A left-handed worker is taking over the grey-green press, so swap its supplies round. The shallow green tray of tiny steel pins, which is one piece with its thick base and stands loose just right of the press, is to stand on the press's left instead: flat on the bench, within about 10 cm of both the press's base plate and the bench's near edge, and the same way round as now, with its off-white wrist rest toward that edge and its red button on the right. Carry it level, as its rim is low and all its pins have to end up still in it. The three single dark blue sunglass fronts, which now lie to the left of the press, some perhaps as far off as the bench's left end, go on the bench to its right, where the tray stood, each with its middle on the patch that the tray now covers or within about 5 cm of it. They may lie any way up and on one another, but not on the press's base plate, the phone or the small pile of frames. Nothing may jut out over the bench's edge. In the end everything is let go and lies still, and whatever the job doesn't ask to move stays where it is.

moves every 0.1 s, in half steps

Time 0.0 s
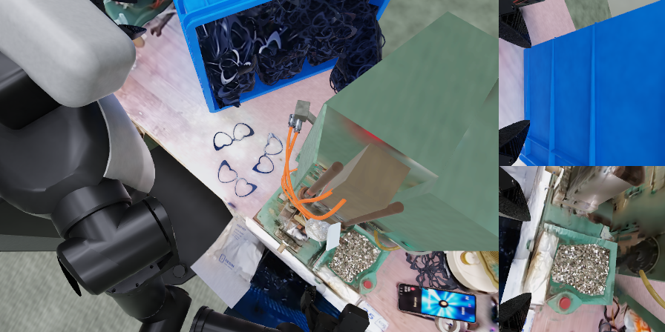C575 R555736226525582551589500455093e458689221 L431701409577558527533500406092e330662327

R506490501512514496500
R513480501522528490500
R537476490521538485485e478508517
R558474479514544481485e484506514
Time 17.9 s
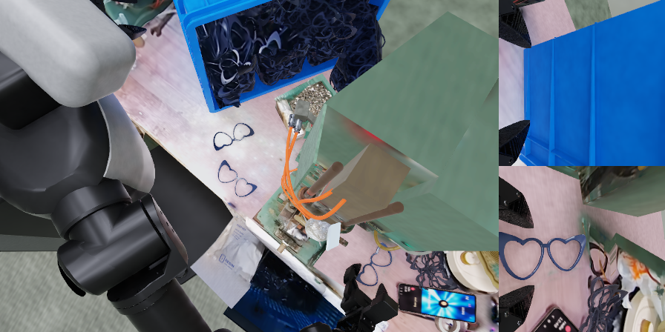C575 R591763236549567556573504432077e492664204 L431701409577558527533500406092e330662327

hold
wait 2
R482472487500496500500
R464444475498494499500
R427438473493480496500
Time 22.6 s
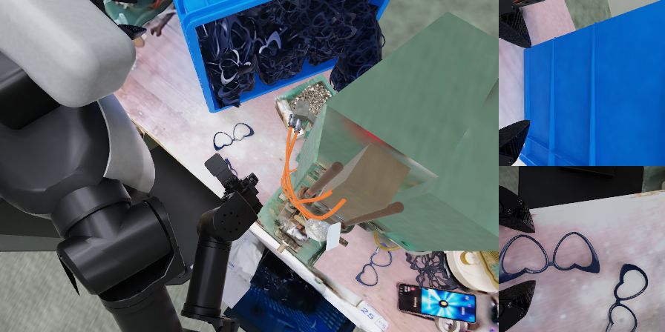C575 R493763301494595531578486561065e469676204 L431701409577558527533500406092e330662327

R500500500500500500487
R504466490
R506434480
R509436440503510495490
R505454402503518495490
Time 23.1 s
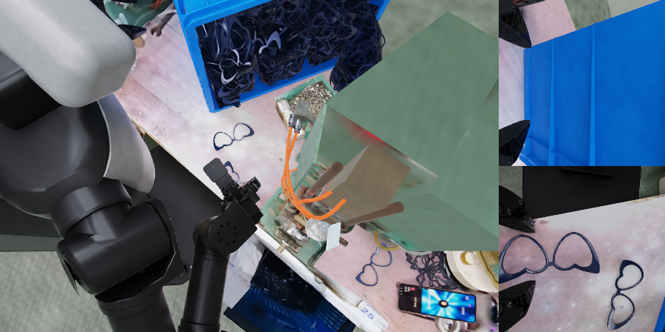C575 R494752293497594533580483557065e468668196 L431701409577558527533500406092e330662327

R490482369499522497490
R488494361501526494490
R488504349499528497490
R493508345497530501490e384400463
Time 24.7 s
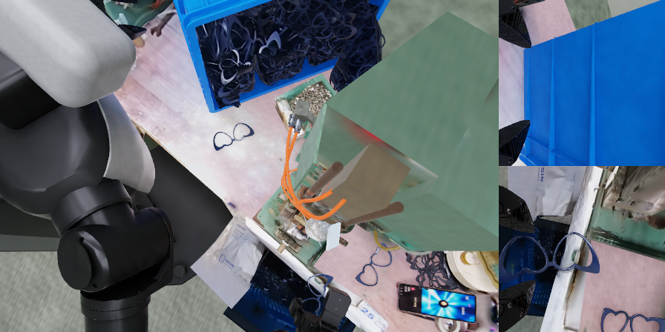C575 R546750217514596524590498455065e463653185 L431701409577558527533500406092e330662327

R619502586494540487490
R615510595492540486490e584586576
R584532585496526491490e564582578
R559550572501516494490
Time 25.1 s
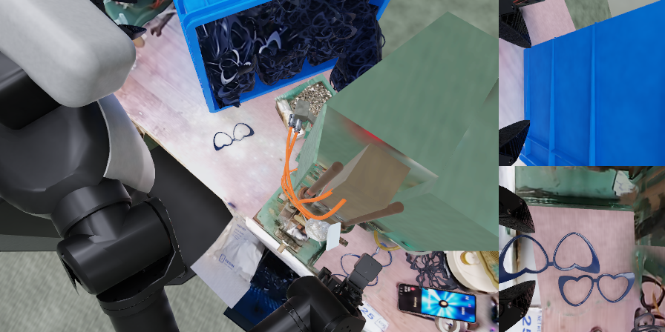C575 R566755232526595514576489435065e477667198 L431701409577558527533500406092e330662327

R527552533501510498490
R510542518
R504522500500500500514
R500506500499500502511
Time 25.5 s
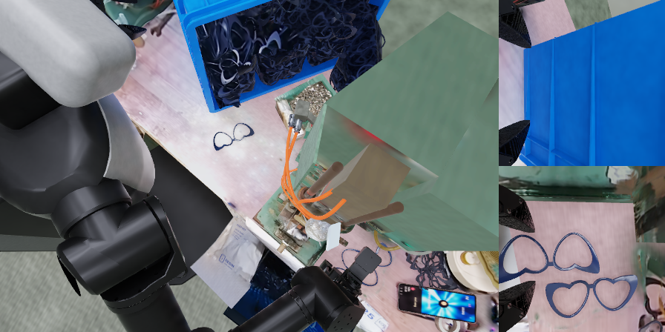C575 R568763235526595514574489433069e480672203 L431701409577558527533500406092e330662327

R504498500500500500508
R503498502
hold
hold
R485466483
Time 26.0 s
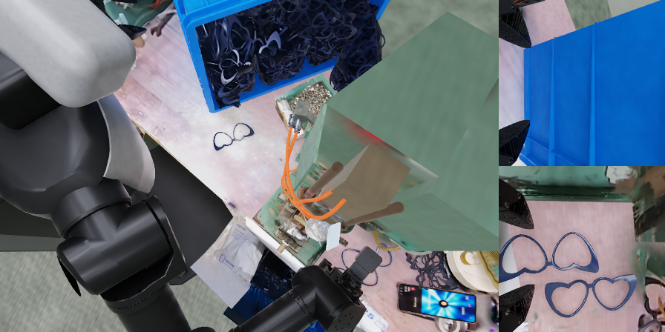C575 R567762235526596514574490433075e478671202 L431701409577558527533500406092e330662327

R469434467501502498500
R446418443506510490500
R422418432514518485500
R394436439521522482500
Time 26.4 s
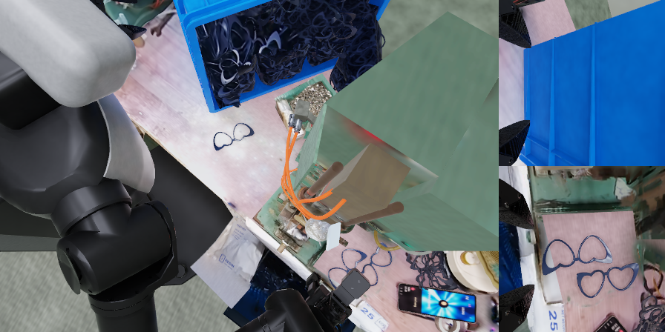C575 R555746226535592519567490427075e457668195 L431701409577558527533500406092e330662327

R388446456524520477500
R377466504525512475500
R379478542525502475500e310470563
R389494577523494482500
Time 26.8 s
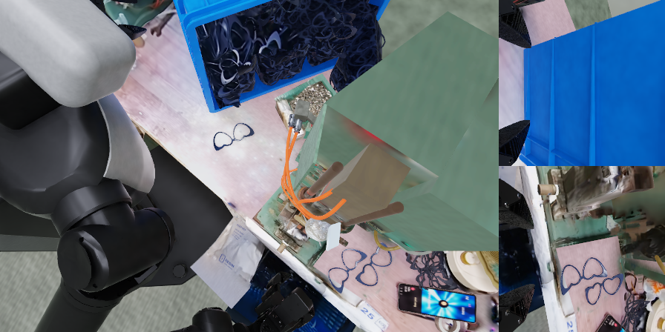C575 R533739230552578534563492422075e419664203 L431701409577558527533500406092e330662327

R398506592523490486500
R410510611522488488505
R412516610518488490505e449450513
R421516618517490492505e470454495
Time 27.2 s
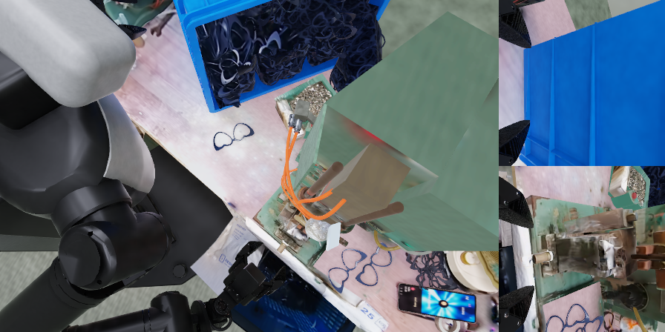C575 R516739253557566549568495427078e403657210 L431701409577558527533500406092e330662327

R417524618515490498500
R424520625514492497500
R432520625512498496500e491496506
R434520629511500497500e500504504
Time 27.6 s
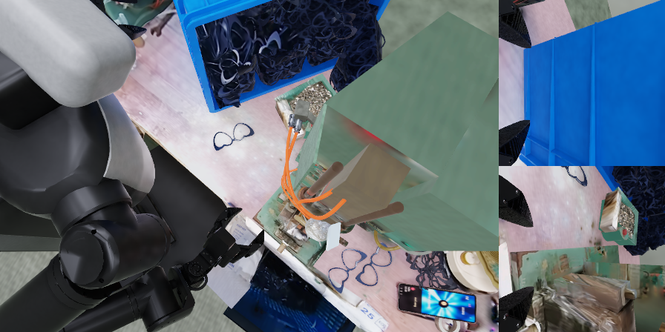C575 R503743278558559557571498429080e400655212 L431701409577558527533500406092e330662327

R431522629510500499500
R438518633508504498500
R442518634508506498500e511536521
R443516637507508500500e522548521
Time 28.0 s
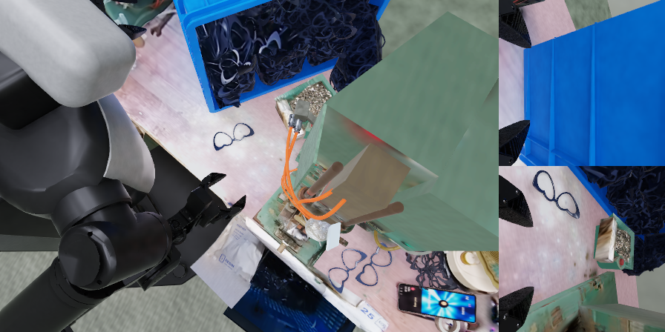C575 R491747303562555556567500426080e401661217 L431701409577558527533500406092e330662327

R441518635503510499500
R444518639502514501500
R447520637502516504500e552580549
R456512623502514501500e562580548
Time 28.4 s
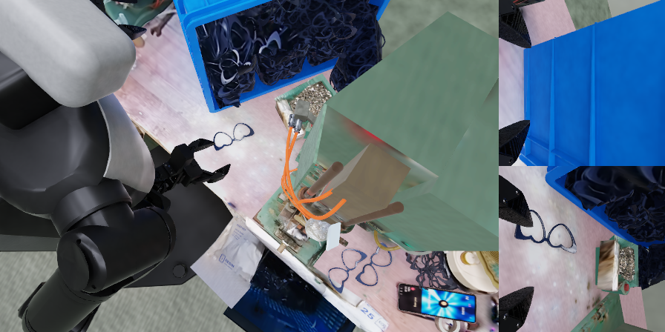C575 R481752328568556547557500418080e407673226 L431701409577558527533500406092e330662327

R462508606500510500500
R478504562
R494498525e518516509
Re511506497
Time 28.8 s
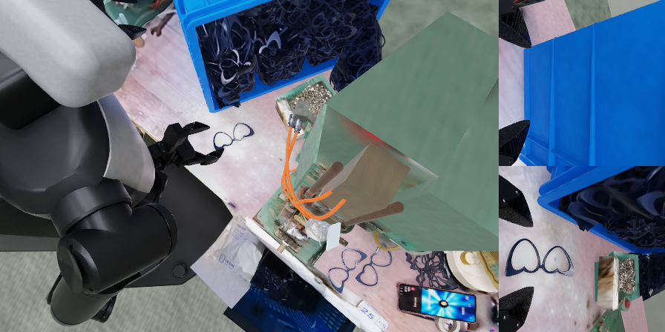C575 R477753339569556545555500416080e414681232 L431701409577558527533500406092e330662327

hold
hold
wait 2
R507506504500510500500
R514512511500518500500
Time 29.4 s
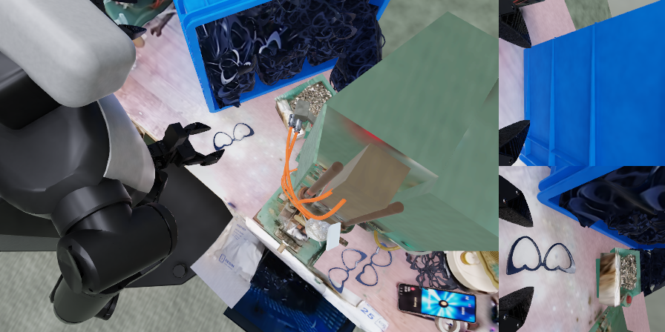C575 R478754339572556541550499414080e416682233 L431701409577558527533500406092e330662327

R518528521502516501500e551538532
R524544522501510498500e561540534
R519542514
R509534508
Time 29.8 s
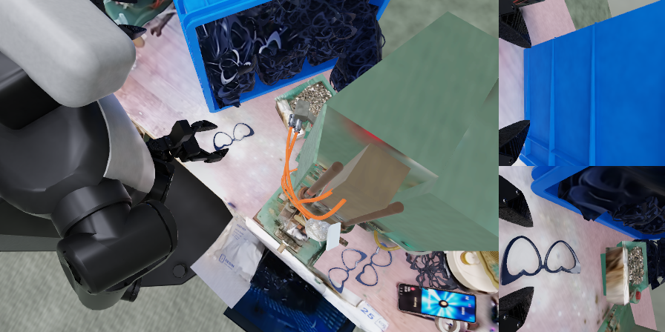C575 R481762342574556537545499411080e424689239 L431701409577558527533500406092e330662327

R503518502500500500471
R503506502502502501471e541516495
R504498500502502501477e539514494
R502502504498496499490
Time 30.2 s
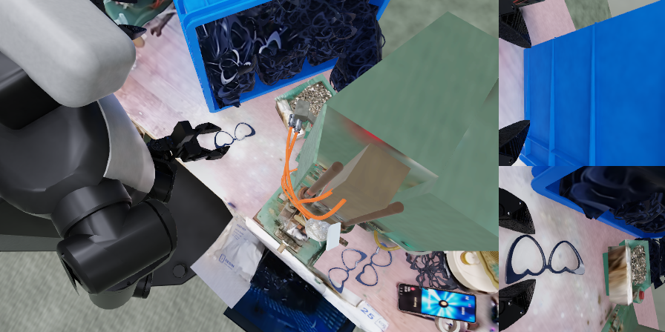C575 R482763342575556537544500410062e429690239 L431701409577558527533500406092e330662327

R497502501500498500490
R498502499500500500490
hold
hold
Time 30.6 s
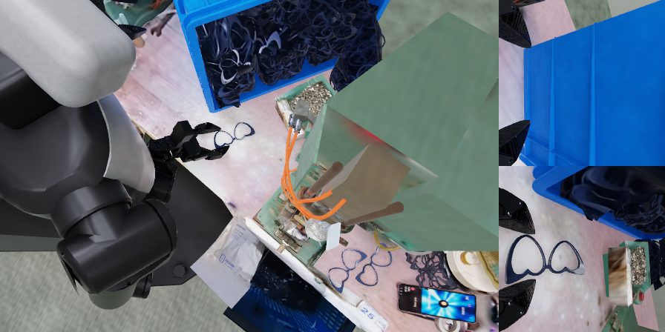C575 R482763342574556537544500410062e429690239 L431701409577558527533500406092e330662327

hold
hold
hold
R495470490
R490440482499498502490
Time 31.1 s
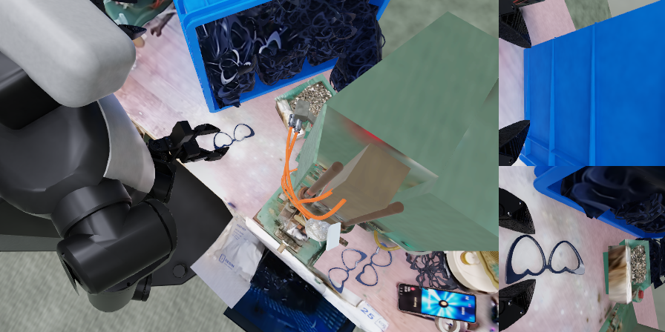C575 R481760340574557536545499411062e430689235 L431701409577558527533500406092e330662327

R486432447505494503490e519480408
R488444410507490504490e533464375
R491468379504484505490
R493476375505484508490
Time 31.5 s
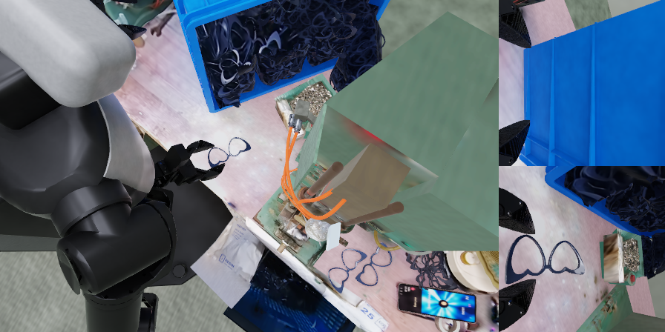C575 R478751321568559544552504415062e436680212 L431701409577558527533500406092e330662327

R504486366501486506490
R504488368503484507490e544400388
R505494367503484507490e549394403
R510496363501486506490
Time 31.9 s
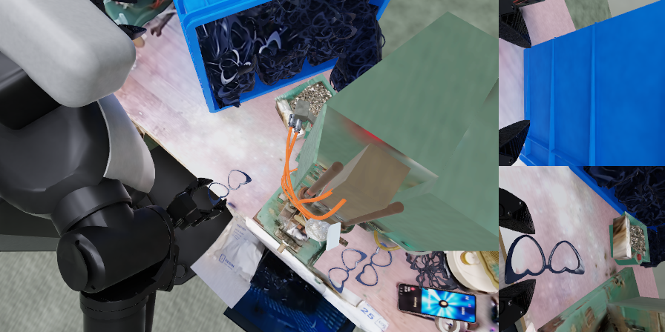C575 R479750293559561553561510421062e447661190 L431701409577558527533500406092e330662327

R511498365500484504490
R511500365498484503490
R514502367498484503490
R517504367499484502490e554430482
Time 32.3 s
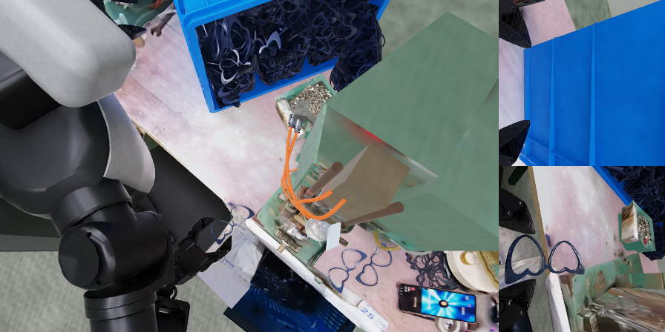C575 R483750266552562559568512428062e462643181 L431701409577558527533500406092e330662327

R526504368500486500490e535446489
R530504365498490499490
R547502376499492494490
R557504382499494490490
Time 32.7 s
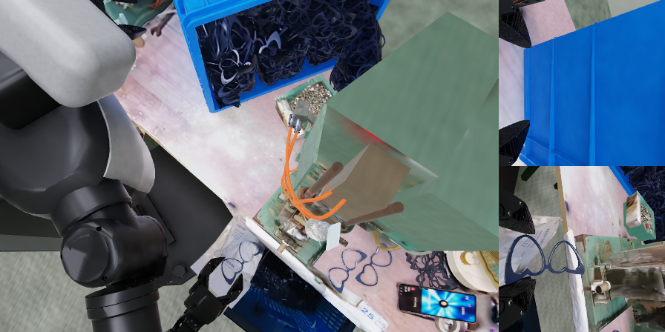C575 R491750239549560563573511433062e467637180 L431701409577558527533500406092e330662327

R585500402499498483490
R602498420499502478490
R623492454503502480490e489522503
R632492474501502484490e503520507
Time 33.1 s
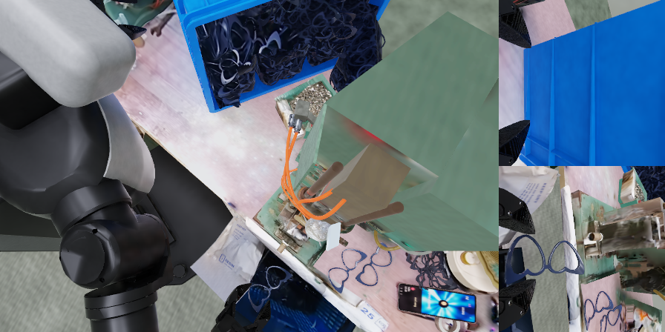C575 R512751224556555562573502432062e466640181 L431701409577558527533500406092e330662327

R641484496501498487490
R638484509501494491490
R638484520500492493490
R636484524499492497490
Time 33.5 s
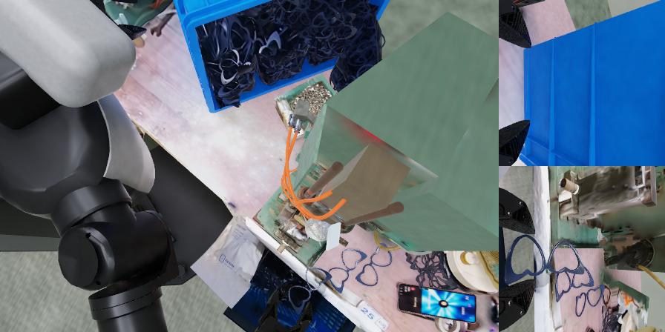C575 R540750224556553563575499434062e475642183 L431701409577558527533500406092e330662327

R637484529500490500490
R639486535500488500490
R637492541500490500490
R636496543500492500490
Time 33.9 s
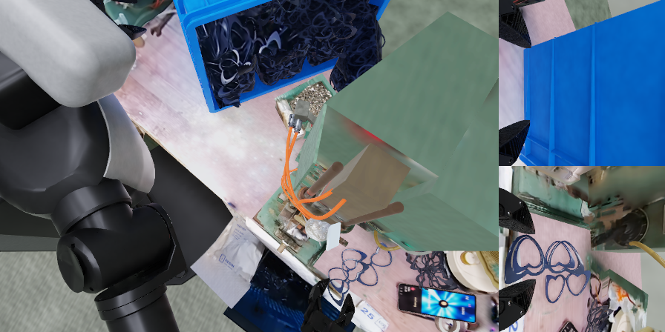C575 R566750229549557566580500440062e483648189 L431701409577558527533500406092e330662327

R598514543501494498490e516578546
R574524539e514582553
R538532526
R520526517501498498490
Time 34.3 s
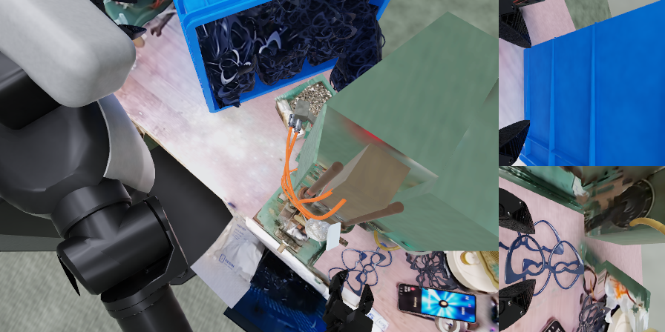C575 R578756234549556567581500441062e486661197 L431701409577558527533500406092e330662327

R505516510500498500516
R502502508501498498516
R499500506500498500513
R496502507500498500506
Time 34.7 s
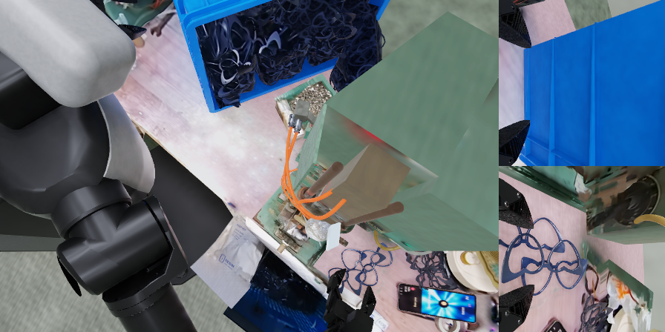C575 R579757235549556567581500441076e487663199 L431701409577558527533500406092e330662327

R496500507
R497500505
R497500505
R498500503
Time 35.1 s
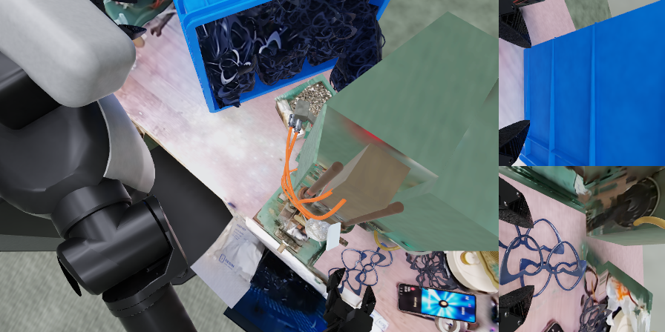C575 R579757235548556567581500442077e486662199 L431701409577558527533500406092e330662327

hold
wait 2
R487476487
R474452474500502500500
R447448467501508498500
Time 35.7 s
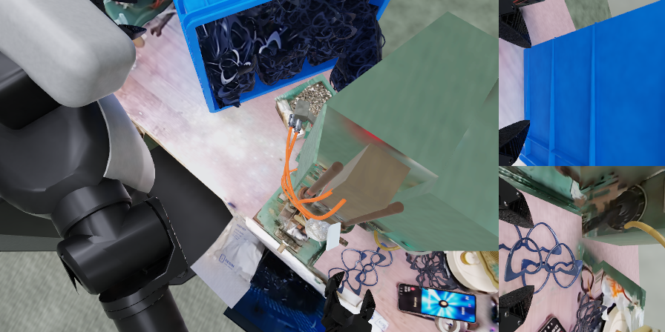C575 R576750232551555567580499440077e484655193 L431701409577558527533500406092e330662327

R420462474502514497500
R378488480502520497500
R357500484502526497500
R344510492504532498500e421474467
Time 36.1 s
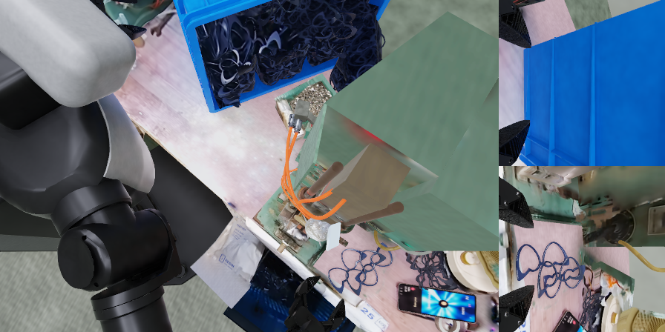C575 R554746229565550557568495427077e476642184 L431701409577558527533500406092e330662327

R348510502503536495500e394500474
R361504519504542493500
R370502534504542493500
R380504564504544498494
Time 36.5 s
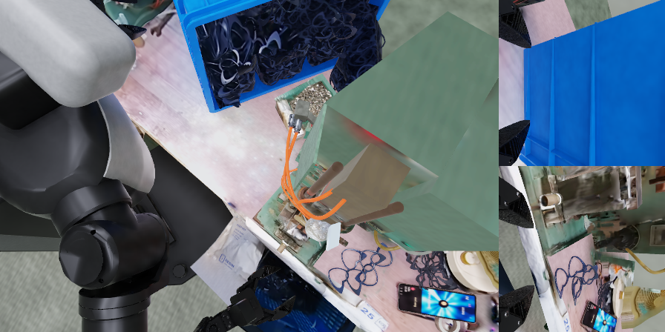C575 R525747233582546535543492410077e453646182 L431701409577558527533500406092e330662327

R392506583503550502494e364552533
R429492618508546503492e374568551
R454492630508544505495
R489484642511534505494
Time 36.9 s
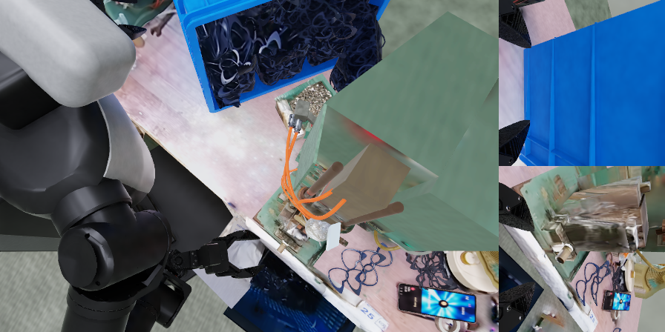C575 R510748255587548508512494401069e431660193 L431701409577558527533500406092e330662327

R505486647510526506495
R526482644508518505493e471590595
R534480646511514505495e489588601
R545480636508508505494
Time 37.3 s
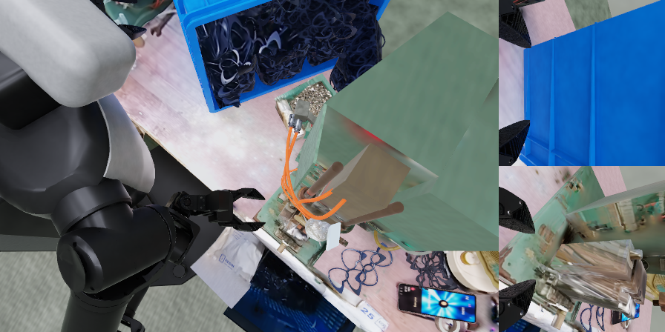C575 R514746283585553499500499400063e427677212 L431701409577558527533500406092e330662327

R550480639507502504495
R557478635506498501493
R557482635505496503495
R563482629505494503500e580552590
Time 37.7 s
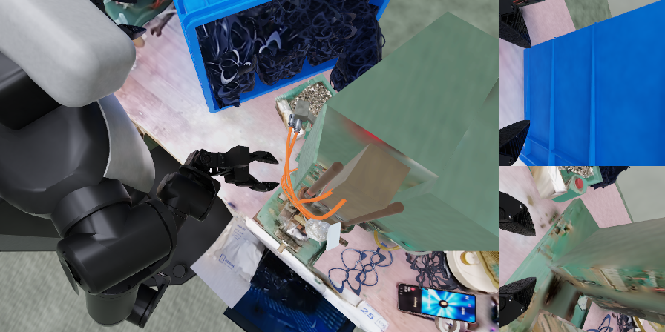C575 R524744311583556502501502400057e435690232 L431701409577558527533500406092e330662327

R567480631505490503500e592542586
R572478627502486501500
R569478628502486501500
R562482609502486501500
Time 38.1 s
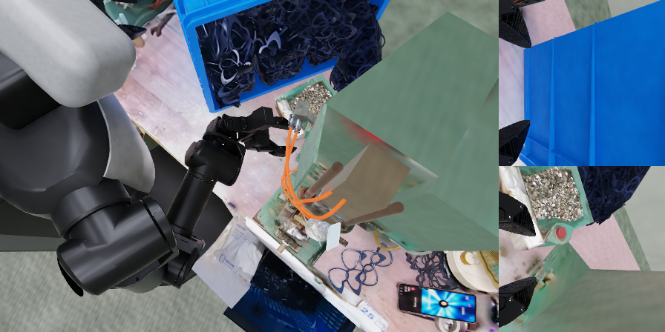C575 R537741336581558511511503401056e451696249 L431701409577558527533500406092e330662327

R555484589502488501500e578500556
R534492545500494500500e555498525
R516492512
hold
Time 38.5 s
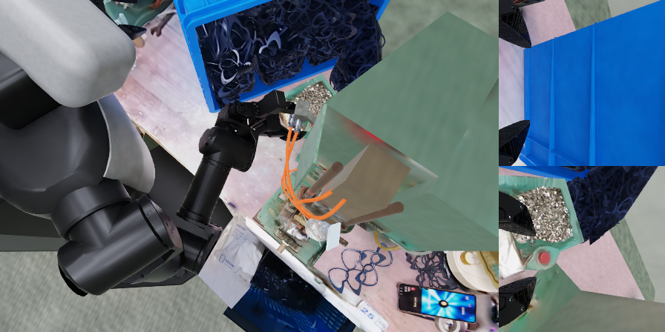C575 R543739345580558515516504401056e460696255 L431701409577558527533500406092e330662327

hold
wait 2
R525512501500500504500
R549522505499500509500
R557526503
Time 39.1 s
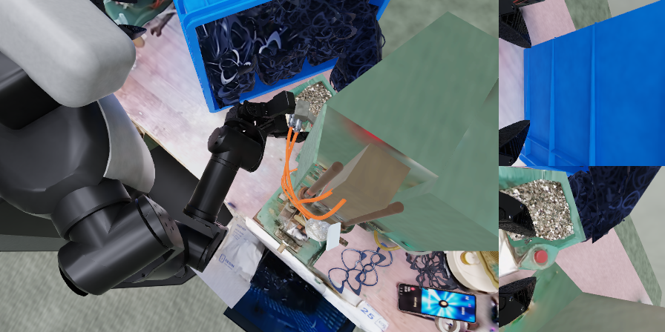C575 R548743345578561515516503401056e463695256 L431701409577558527533500406092e330662327

R545534504e551492506
R522534502e547492496
R514524500
R502510504500498500460
